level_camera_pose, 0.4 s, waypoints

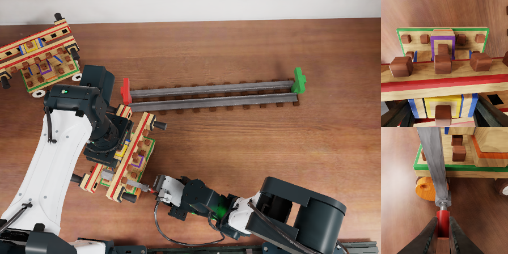R -92 853 135, -82 49 28, 32 -1 95, 14. L -172 714 212, 13 99 -4, 31 0 95, 64. Camera 898, -1 94 35, 100 1 0
R477713284418549528532499595014 L457679303513599496531500595064

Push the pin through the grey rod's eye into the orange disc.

R478714283419551528532500595000 L457680303512599493531502595023
